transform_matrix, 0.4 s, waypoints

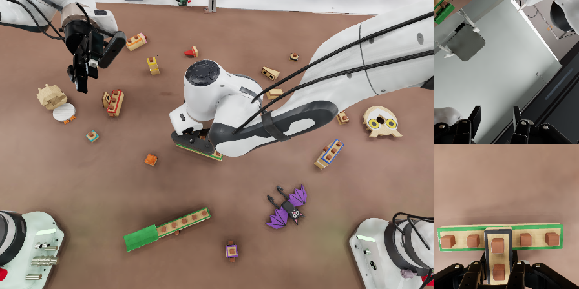R 313 28 48, -1 1 -100, 32 95 0, 32. L 334 288 332, -94 -34 9, 31 -69 66, 46. Camera 5 1 790, 37 -2 -93, 2 -100 3
right matrix: -0.947 0.322 -0.008 0.313 0.322 0.947 0.006 0.028 0.009 0.003 -1.000 0.048; gripper: 0.032
left matrix: 0.161 0.312 -0.936 0.334 -0.644 -0.685 -0.339 0.288 -0.748 0.658 0.091 0.332; gripper: 0.046

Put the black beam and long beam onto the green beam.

right matrix: -0.988 0.148 0.041 0.285 0.148 0.989 0.000 -0.022 -0.040 0.006 -0.999 0.021; gripper: 0.000
left matrix: 0.159 0.311 -0.937 0.334 -0.645 -0.686 -0.338 0.288 -0.748 0.658 0.091 0.332; gripper: 0.047
